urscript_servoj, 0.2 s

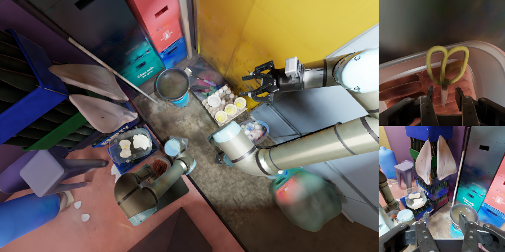R joints 45 -89 36 10 -57 28, 301 -113 913, -4 82 -57, 100 4 -1, 55. L joints 231 -53 140 -178 -98 83, -355 371 87, 7 12 -99, -86 52 0, 40. Camera 71 10 1439, 10 10 -99, 16 -98 -8
servoj([0.7853, -1.5592, 0.6265, 0.1721, -0.9976, 0.4934]) # right
rq_move(95) # right
servoj([4.0336, -0.9281, 2.4373, -3.1010, -1.7190, 1.4416]) # left
rq_move(137) # left

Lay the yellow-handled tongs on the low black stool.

servoj([4.0235, -0.8545, 2.4269, -3.1652, -1.7184, 1.4317]) # left
rq_move(138) # left
